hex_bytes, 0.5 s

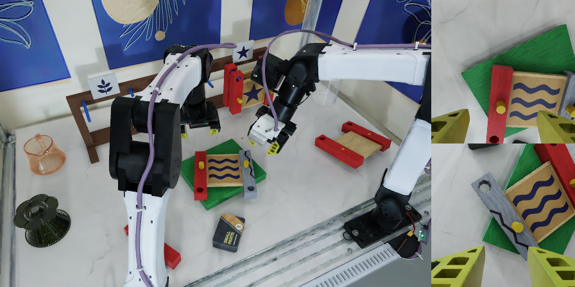R 121 555 547, -34 92 -20, -83 -20 52, 35. L -42 549 591, 5 98 19, 99 -7 12, 57. Camera 693, 0 70 71, 100 0 0

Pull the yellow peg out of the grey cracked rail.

7888017D36A5A56A98A0875584486F83B74385761D
